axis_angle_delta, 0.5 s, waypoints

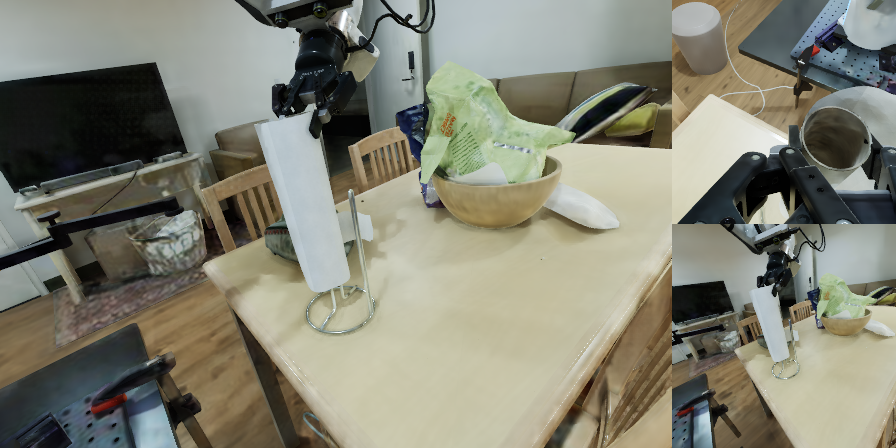R 497 34 323, -70 -37 -61, -46 89 -1, 44. Camera 237 -379 396, 52 74 -43, 76 -63 -16

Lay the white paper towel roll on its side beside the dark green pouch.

position: -0.5 -0.4 22.8; rotation: 0.03 0.00 1.00 30.9; gripper: 0.4
